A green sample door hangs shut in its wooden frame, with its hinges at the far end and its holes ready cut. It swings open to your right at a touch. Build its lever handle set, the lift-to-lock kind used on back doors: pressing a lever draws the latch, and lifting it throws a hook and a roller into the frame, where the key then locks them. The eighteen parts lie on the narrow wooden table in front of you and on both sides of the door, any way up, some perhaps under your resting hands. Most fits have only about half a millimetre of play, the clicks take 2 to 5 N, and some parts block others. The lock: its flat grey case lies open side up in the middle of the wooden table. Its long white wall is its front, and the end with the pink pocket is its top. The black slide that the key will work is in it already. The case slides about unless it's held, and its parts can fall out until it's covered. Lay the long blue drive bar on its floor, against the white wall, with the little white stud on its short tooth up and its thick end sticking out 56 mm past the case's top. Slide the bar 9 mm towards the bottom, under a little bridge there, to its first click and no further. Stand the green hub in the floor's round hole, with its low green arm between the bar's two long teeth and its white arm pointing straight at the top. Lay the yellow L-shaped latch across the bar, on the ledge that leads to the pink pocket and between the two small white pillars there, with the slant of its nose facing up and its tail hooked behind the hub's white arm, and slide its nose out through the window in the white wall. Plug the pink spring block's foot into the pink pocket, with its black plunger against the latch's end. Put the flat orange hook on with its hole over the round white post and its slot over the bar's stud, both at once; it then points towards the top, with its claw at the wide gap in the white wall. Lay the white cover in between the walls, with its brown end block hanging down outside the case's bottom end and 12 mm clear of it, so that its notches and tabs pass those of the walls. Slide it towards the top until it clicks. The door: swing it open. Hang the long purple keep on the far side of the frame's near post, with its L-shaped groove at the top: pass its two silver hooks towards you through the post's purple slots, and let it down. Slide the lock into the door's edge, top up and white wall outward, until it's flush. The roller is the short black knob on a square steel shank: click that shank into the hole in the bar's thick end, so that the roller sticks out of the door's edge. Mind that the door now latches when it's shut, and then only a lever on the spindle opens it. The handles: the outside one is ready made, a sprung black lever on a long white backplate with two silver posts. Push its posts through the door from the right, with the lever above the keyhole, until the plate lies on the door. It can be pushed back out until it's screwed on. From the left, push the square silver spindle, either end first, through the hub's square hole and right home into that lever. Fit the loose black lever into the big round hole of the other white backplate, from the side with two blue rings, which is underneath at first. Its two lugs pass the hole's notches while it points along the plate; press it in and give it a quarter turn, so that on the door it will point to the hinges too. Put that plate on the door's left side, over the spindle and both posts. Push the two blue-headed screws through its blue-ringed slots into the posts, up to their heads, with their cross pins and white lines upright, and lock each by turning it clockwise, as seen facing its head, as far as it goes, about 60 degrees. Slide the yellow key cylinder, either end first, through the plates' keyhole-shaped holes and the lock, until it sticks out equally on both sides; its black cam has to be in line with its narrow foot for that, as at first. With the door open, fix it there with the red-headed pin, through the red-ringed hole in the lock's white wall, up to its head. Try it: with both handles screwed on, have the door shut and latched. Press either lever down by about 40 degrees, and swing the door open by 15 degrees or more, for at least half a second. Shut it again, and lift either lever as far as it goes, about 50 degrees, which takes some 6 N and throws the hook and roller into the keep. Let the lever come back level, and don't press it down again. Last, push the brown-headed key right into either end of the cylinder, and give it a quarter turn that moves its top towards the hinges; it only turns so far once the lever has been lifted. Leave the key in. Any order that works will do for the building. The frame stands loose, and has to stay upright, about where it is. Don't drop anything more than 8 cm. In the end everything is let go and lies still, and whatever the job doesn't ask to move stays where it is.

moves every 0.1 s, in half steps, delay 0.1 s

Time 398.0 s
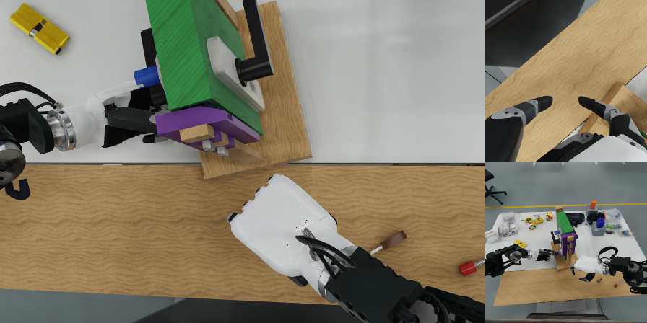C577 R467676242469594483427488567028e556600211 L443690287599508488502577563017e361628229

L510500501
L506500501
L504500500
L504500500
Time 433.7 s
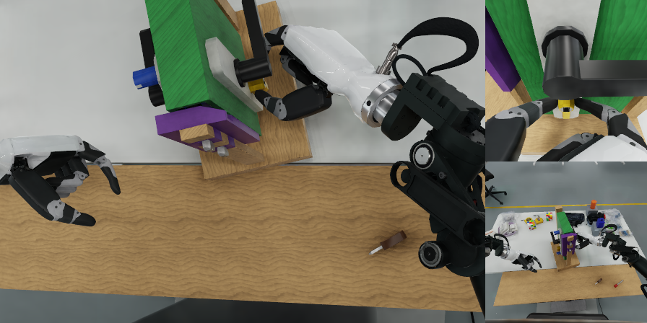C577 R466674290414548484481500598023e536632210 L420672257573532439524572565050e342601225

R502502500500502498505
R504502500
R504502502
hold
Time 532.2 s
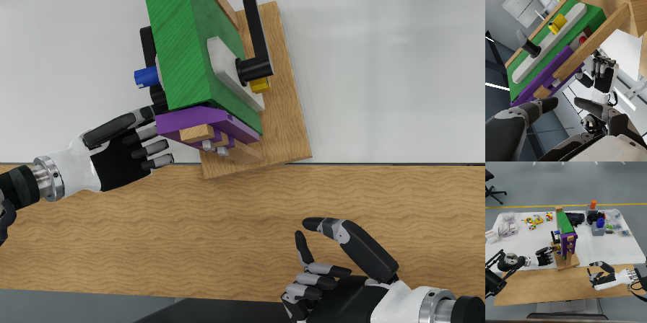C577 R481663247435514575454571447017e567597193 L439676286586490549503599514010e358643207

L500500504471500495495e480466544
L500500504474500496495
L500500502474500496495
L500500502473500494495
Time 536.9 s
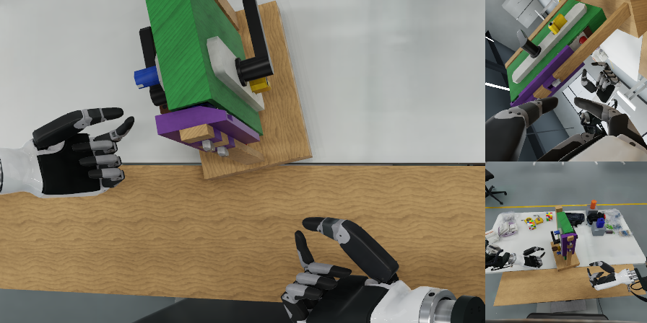C577 R481663247435514575454571447018e567597193 L424677283586500551509599485024e342618218

hold
hold
hold
hold
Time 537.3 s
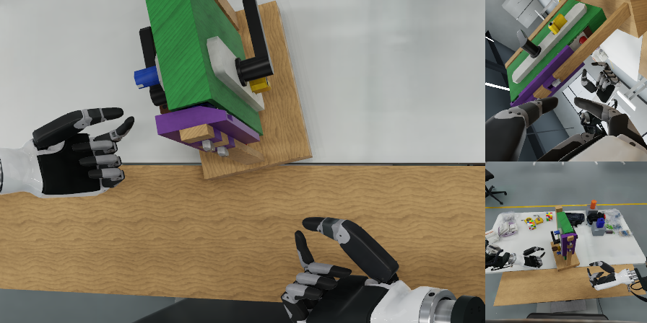C577 R481663247435514575454571447018e567597193 L424677283586500551509599485024e342618218

done
